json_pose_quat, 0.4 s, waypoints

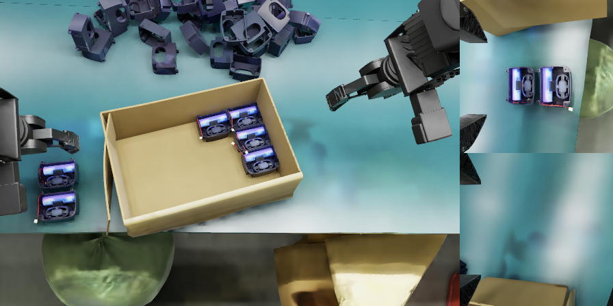R 531 -304 192, 20 5 -98, -28 96 0, 107. L 439 280 134, 22 2 -98, -13 99 -1, 92. Camera 144 -7 850, 38 -8 -92, -1 -100 8
{"right": {"position": [0.531, -0.304, 0.192], "rotation": [0.102, -0.142, 0.985, 0.013], "gripper": 0.107}, "left": {"position": [0.439, 0.280, 0.134], "rotation": [0.112, -0.066, 0.992, 0.003], "gripper": 0.092}}

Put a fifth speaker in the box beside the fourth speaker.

{"right": {"gripper": 0.108}, "left": {"position": [0.430, 0.293, 0.040], "rotation": [0.104, -0.068, 0.992, 0.006]}}
